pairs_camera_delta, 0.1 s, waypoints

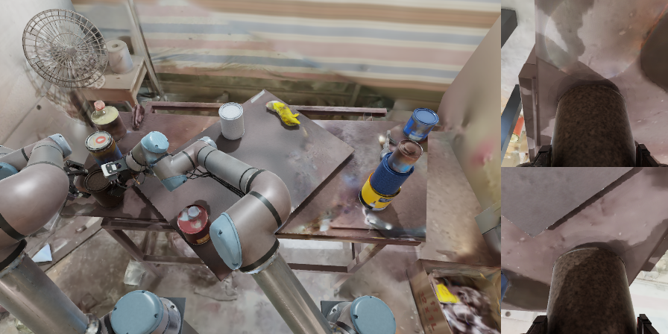R -517 63 1108, -72 46 52, 12 82 -57, 82. L -593 71 1103, 67 35 65, -12 -81 57, 78. Camera 1061, 3 -57 -82

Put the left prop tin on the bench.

R: position x=-5 y=+5 z=+4 rotation rx=+0.1 ry=-0.2 rz=+0.1 grip=-10 | L: position x=-2 y=+2 z=+3 rotation rx=+0.0 ry=+0.2 rz=+0.1 grip=-9
